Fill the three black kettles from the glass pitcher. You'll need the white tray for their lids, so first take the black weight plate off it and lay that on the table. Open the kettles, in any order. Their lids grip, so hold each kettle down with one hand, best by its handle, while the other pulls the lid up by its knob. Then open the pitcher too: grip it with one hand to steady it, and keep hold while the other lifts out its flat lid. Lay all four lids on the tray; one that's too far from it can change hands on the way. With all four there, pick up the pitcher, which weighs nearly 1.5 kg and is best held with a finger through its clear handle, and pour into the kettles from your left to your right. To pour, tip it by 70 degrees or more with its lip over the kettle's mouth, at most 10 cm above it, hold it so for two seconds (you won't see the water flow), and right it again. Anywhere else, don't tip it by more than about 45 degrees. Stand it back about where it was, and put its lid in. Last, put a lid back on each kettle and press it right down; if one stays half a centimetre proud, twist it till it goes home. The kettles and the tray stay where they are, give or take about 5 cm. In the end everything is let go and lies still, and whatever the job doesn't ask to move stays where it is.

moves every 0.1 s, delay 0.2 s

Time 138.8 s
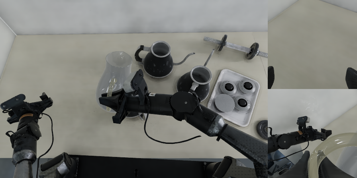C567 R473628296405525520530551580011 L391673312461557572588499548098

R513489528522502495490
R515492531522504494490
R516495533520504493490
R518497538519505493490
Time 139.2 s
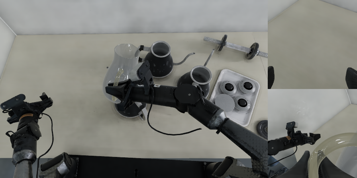C567 R478628306407525527537552577011 L391673312461557572588499548098

R514495529519503493490
R516498530518505493490
R516500531516506493490
R518502535514507493490
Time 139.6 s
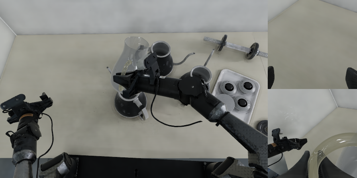C567 R483631317411527535545553572011 L391673312461557572588499548098

R515501527515505492490
R516505529511507493490
R517508531507510494490
R516504526502508498490
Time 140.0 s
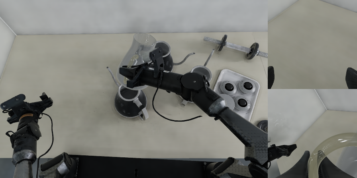C567 R488634325414529543551556565011 L391673312461557572588499548098

R515501521499505500490
R514498518496500502490
R512495516495496504490
R510492514495493505490
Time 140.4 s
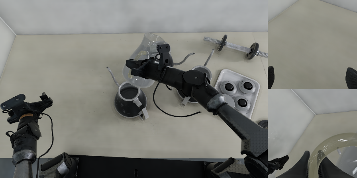C567 R494639335419530550554572544011 L391673312461557572588499548098

R508489511495491506490
R507481508495491507490
R507474506493491508490
R507467505492491509490
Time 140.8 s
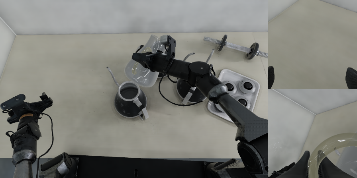C567 R498639342415527545543586528011 L391673312461557572588499548098

R507464504490492510490
R508464504489492510490
R509466505488493511490
R510471507487494510490
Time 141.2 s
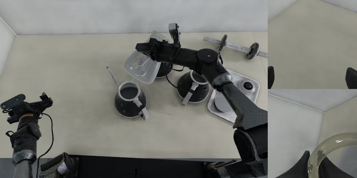C567 R501631346411522539530594515011 L391673312461557572588499548098

R511475509486495510490
R509481506489496508490
R507485504492496506490
R504489499496497504490
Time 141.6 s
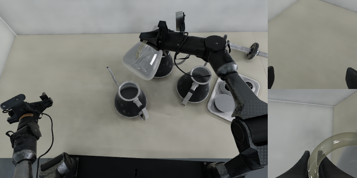C567 R504625351407517534518598499011 L391673312461557572588499548098

R502491496499497502490
R501492495
R500492495
R500491495
